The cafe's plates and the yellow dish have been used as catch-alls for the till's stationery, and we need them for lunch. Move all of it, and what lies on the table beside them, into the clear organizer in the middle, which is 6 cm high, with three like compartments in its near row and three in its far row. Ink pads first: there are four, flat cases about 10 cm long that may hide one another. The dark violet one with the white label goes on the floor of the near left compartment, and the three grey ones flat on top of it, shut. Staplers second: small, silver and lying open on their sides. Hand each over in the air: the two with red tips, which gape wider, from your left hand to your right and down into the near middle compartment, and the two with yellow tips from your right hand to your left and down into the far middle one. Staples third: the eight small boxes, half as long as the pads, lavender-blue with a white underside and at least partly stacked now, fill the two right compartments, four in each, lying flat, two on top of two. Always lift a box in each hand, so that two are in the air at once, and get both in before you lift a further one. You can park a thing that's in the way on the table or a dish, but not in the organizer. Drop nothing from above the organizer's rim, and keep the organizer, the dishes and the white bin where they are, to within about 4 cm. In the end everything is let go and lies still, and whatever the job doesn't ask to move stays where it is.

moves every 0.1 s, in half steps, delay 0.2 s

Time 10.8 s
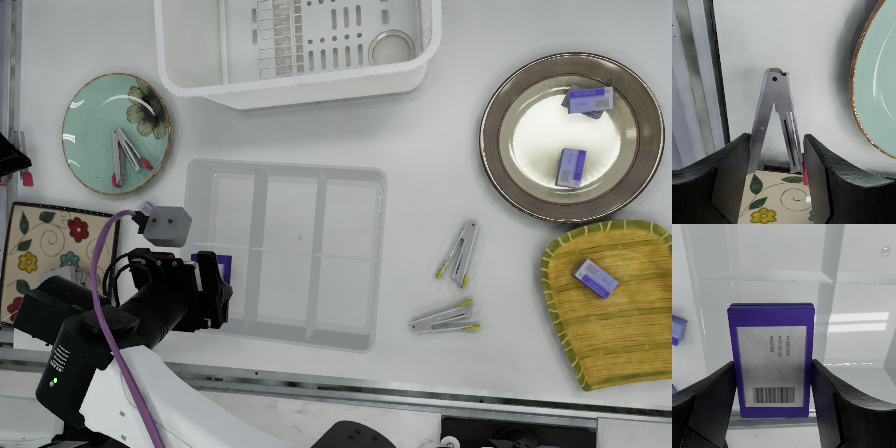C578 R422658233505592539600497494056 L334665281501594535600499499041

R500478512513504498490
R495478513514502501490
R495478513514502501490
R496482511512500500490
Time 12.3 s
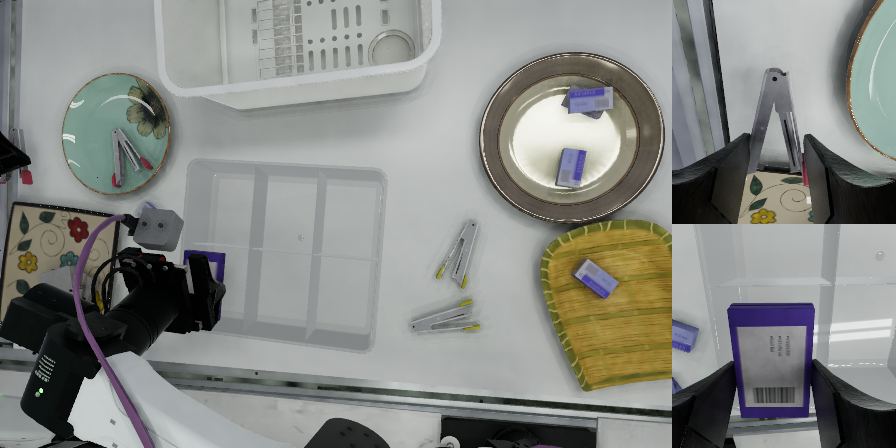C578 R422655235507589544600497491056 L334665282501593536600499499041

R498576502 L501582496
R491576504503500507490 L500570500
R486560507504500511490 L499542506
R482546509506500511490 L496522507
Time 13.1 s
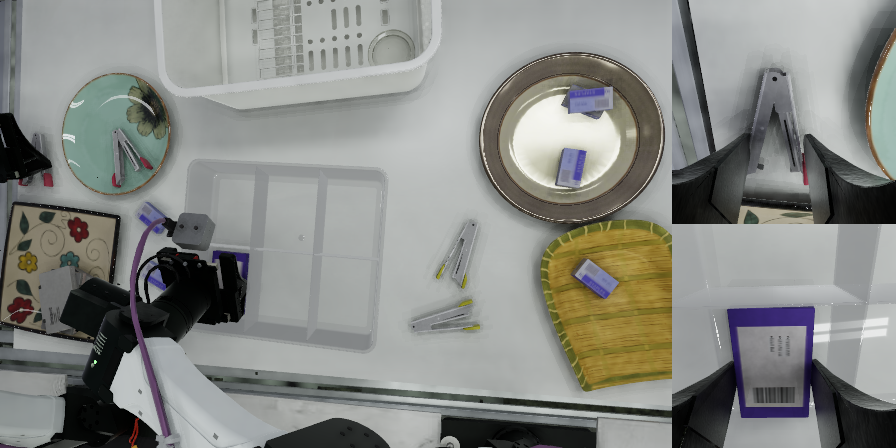C578 R423674234509590543599494491056 L334675282501594535600499499041

R493500507503498507514 L501514494500500500532
R493500505503498505507 L501510496500500500532
R493500505503500505506 L500506498500500500526
R497502504502500502505
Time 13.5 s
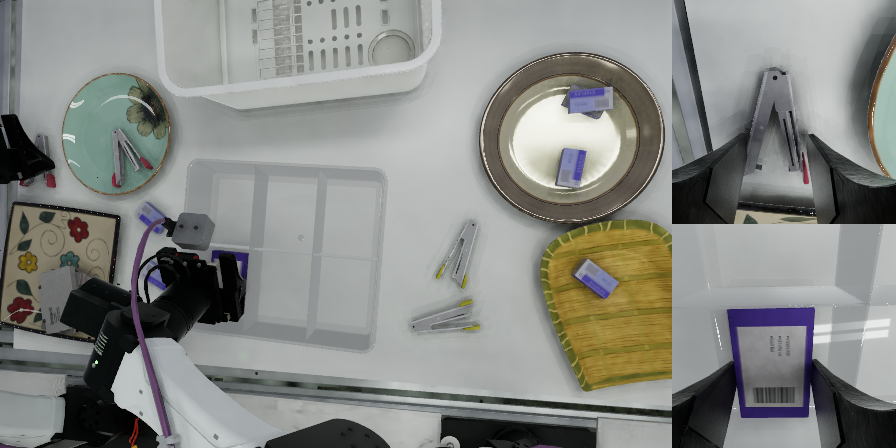C578 R423674234508590544599496491057 L335677282501593536600499499058

R497502504502500502505
R497502504500500502505
R499502504500500500505
R498486502500500500505 L500484498
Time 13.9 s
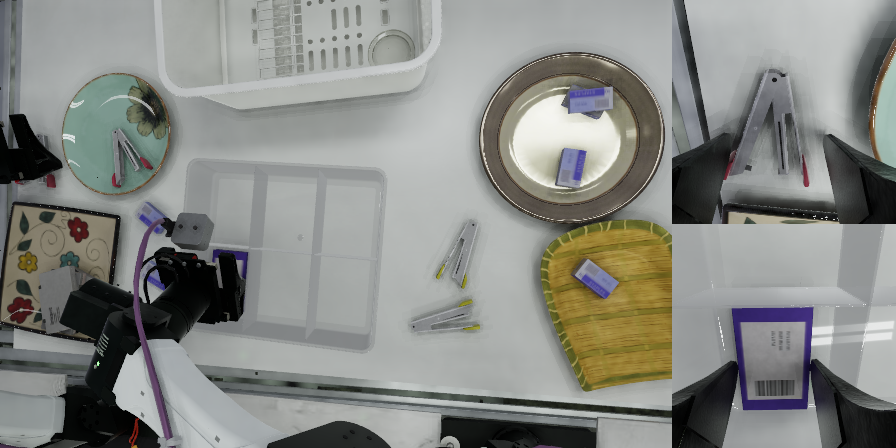C578 R422673234506589545600497491058 L335677282501593536600499499072

R498468500500500500505 L500466498
R498434500500500500505 L502426492
R500400502500500500505 L504386489498498500500
R512382500499500506500 L516372452500492500505
R533380498496500507500 L528370412502488502505
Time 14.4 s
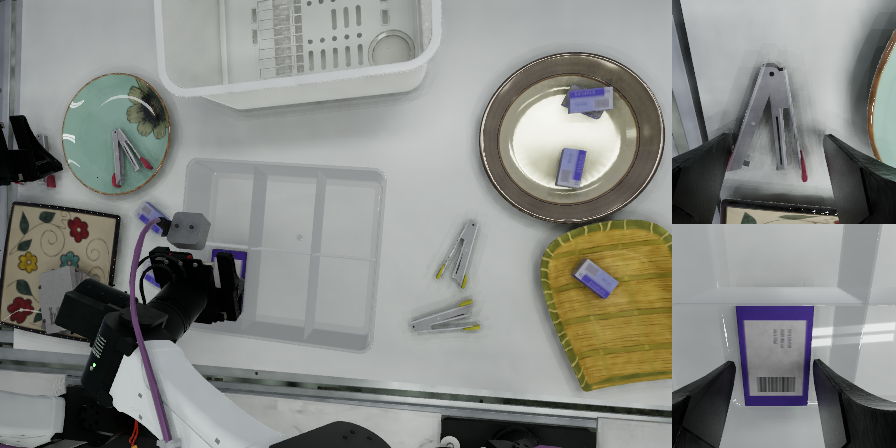C578 R421670235505589545600499492062 L335676281502594534600498499072

R556408493496498511500 L542392363498482502508
R561420492494498519500 L549418336493480503505
R558438493493496525500 L548450330489476502508
R541448498495494534500 L549470328487476502505
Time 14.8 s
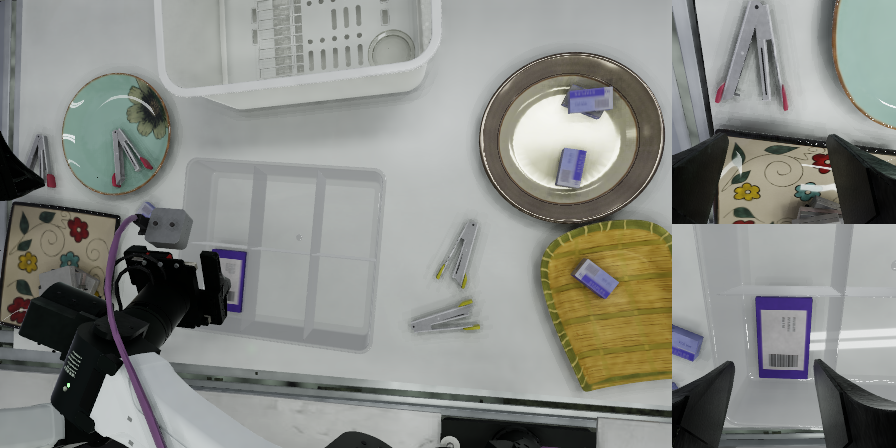C578 R423658236501588547600504492063 L340661269501594535600498502079

R531456498496492540500 L542480341489476502507
R529460498495492544500 L536484352491476504500
R526452501496490550505 L527488375493478505506
R524446505497490555505 L520494392491480504500
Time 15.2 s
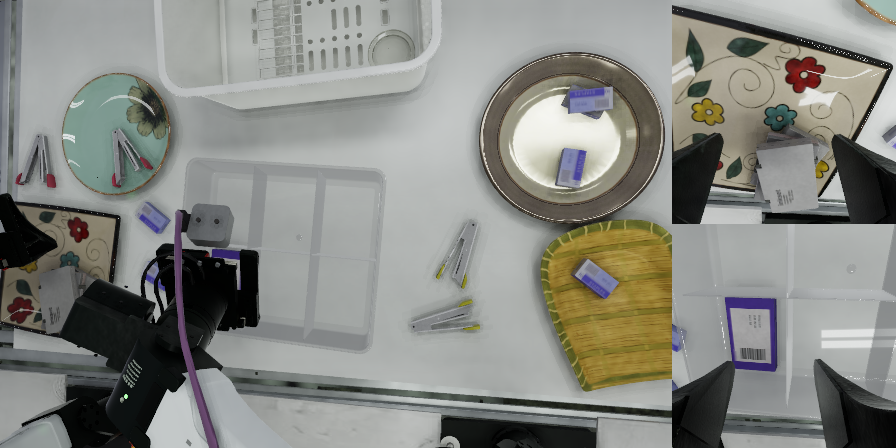C578 R435654236490588546598516491063 L349658242499595531599498512088

R528444504498488561505 L513496417491482502500
R530442504500486563500 L507498434491484502500
R534440503500484569500 L501496455493488503500
R536436505502482574500 L498494469493490503500
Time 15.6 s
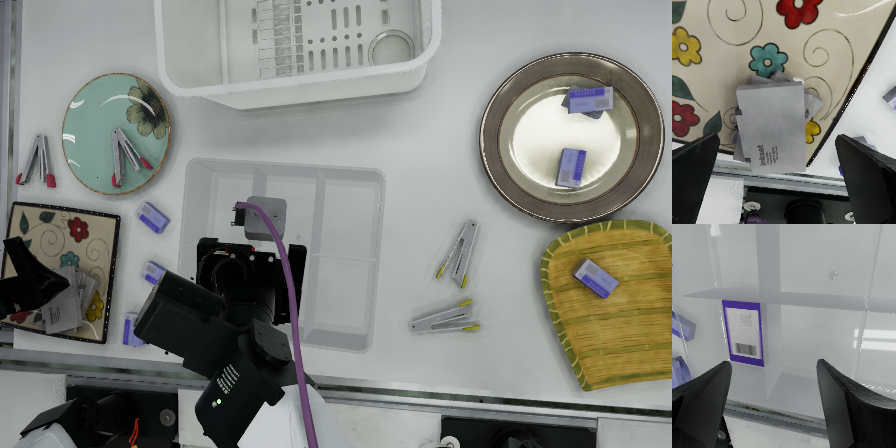C578 R445651238471584546592538490068 L353658230497596529598498518091

R542432504502480580505 L494492478495492503500
R546426503504478584505 L493494482495494503500
R547422501505476587505 L493494482495494503500
R545416499509472589500 L493492484497494504500
